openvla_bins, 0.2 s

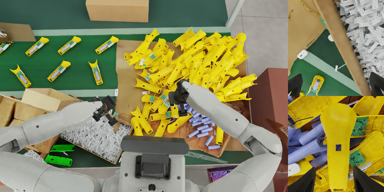R 177 36 1354, -4 36 93, -99 12 -9, 50. L -214 70 1341, -1 9 100, -76 65 -6, 89. Camera 1391, 0 -36 -93

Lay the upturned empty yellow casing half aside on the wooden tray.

126 137 141 125 127 127 141 128 128 128 128 128 128 252
